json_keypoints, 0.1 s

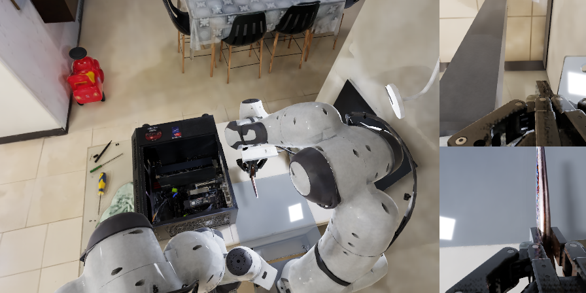R 426 -240 75, -44 1 -90, 4 100 0, 16. L 73 -164 3, 0 -28 -96, 100 0 -1, 0. Camera 4 0 1041, 52 -12 -85, -22 -98 0
{"right": {"points": [478.6, -241.5, 182.7, 425.4, -257.8, 74.9, 426.9, -221.7, 74.7]}, "left": {"points": [73.8, -130.4, 118.1, 83.4, -163.6, 2.7, 63.1, -163.6, 2.8]}}

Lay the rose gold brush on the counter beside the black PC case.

{"right": {"points": [507.0, -238.2, 179.2, 454.0, -246.5, 71.5, 454.7, -226.5, 71.4]}, "left": {"points": [73.6, -130.5, 118.1, 83.0, -163.5, 2.7, 63.0, -163.6, 2.8]}}
